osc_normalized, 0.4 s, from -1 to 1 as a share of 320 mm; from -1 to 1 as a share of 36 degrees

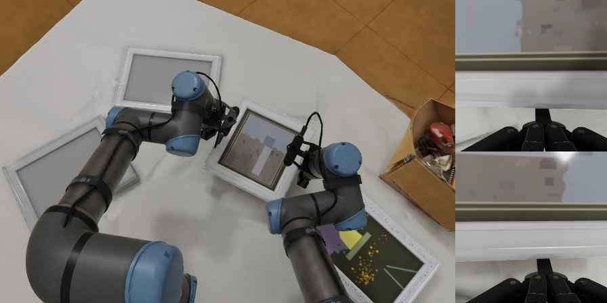R 462 -153 119, 16 14 -98, 97 -19 14, 0. L 518 129 116, 10 -20 -97, -97 20 -14, 1. Camera 125 -14 1148, 30 9 -95, 28 -96 0

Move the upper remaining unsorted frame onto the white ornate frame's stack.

[-0.041, -0.060, -0.002, 0.005, -0.013, -0.028, 0.99, -0.026, -0.065, -0.002, 0.014, 0.005, -0.032, 0.99]
